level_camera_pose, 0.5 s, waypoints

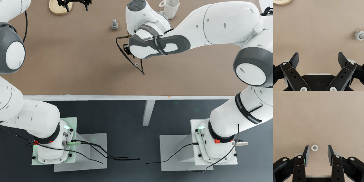R 23 928 566, 3 100 0, 99 -3 10, 41. L -272 819 751, 0 100 0, 100 0 8, 87. Camera 985, 1 93 37, 100 -2 0
R506732392503600500599497510041 L432705438500600500600500508087

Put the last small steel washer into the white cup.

R504744386500600500600500508042 L432705438500600500600500508088
